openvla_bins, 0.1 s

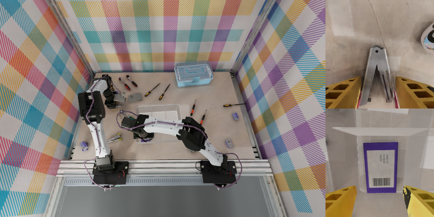R -111 158 940, -3 32 95, 100 -8 5, 62. L -342 -28 1104, 6 52 85, 2 85 -52, 45. Camera 950, -1 -51 -86

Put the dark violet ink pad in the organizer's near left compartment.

129 125 120 129 125 132 171 128 127 129 128 127 128 180
